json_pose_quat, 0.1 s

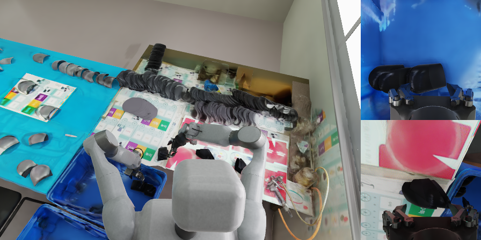R 499 111 101, 2 51 -86, -100 5 1, 89. L 354 321 -81, -14 6 -99, 36 93 0, 77. Camera -88 24 1332, 56 0 -83, 2 -100 1
{"right": {"position": [0.499, 0.111, 0.101], "rotation": [0.188, -0.663, 0.701, 0.184], "gripper": 0.089}, "left": {"position": [0.354, 0.321, -0.081], "rotation": [0.077, -0.184, -0.980, -0.014], "gripper": 0.077}}

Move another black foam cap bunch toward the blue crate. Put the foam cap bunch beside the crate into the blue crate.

{"right": {"position": [0.496, 0.083, 0.117], "rotation": [0.209, -0.613, 0.742, 0.173]}, "left": {"position": [0.358, 0.316, -0.043], "rotation": [0.043, -0.248, -0.968, -0.011], "gripper": 0.089}}
